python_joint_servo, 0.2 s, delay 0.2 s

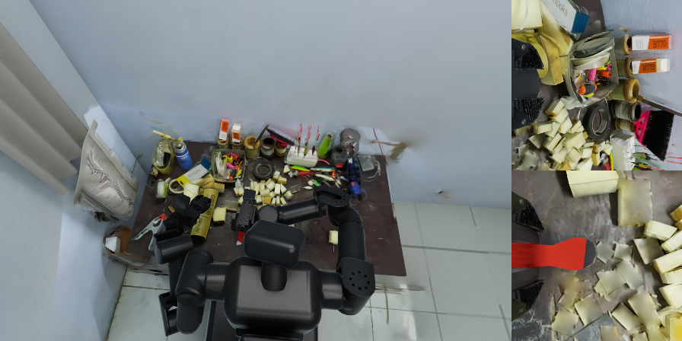R joints -79 -8 102 -112 -157 -23 -79, 283 129 57, 9 9 -99, -10 -99 -10, 26. L joints 20 10 29 -154 -6 69 -57, 373 297 156, 78 -34 -52, -38 -92 4, 0. Camera -120 46 1336, 49 3 -87, 8 -100 1
right.servo_j([-1.375, -0.148, 1.777, -1.959, -2.740, -0.406, -1.372])
right.gripper.move(0.026)
left.servo_j([0.343, 0.174, 0.514, -2.692, -0.108, 1.198, -0.998])
left.gripper.move(0.000)

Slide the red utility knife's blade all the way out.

right.servo_j([-1.484, -0.374, 1.874, -2.217, -2.575, -0.306, -1.178])
right.gripper.move(0.000)
left.servo_j([0.362, 0.185, 0.518, -2.683, -0.005, 1.100, -1.048])
